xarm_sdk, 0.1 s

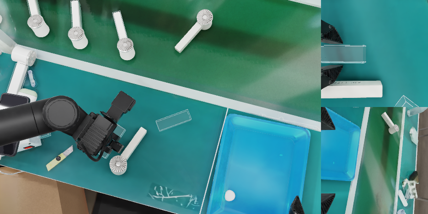R 259 -335 218, 77 21 -60, 24 -97 -2, 108. L 252 206 23, 0 0 -100, -32 -95 0, 43. Camera 211 39 1013, 18 5 -98, 26 -97 0
right.set_servo_cartesian([259.0, -334.9, 218.4, -177.9, -52.9, 12.3])
right.set_gripper_position(850)
left.set_servo_cartesian([252.2, 206.5, 23.1, 179.8, 0.0, -18.4])
left.set_gripper_position(336)

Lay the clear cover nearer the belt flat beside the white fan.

left.set_servo_cartesian([252.2, 206.6, 28.4, 179.8, 0.0, -18.4])
left.set_gripper_position(345)
